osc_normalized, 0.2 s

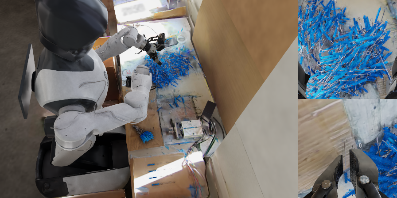R 342 254 28, 15 39 -91, 25 87 42, 8. L 455 341 186, 78 -21 -59, -27 -96 -1, 120. Camera 239 -619 1202, 7 54 -84, 99 -13 0

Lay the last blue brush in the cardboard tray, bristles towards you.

[0.017, 0.002, -0.017, 0.000, 0.000, 0.000, 0.87, 0.000, 0.000, 0.000, 0.000, 0.000, 0.000, -1.00]
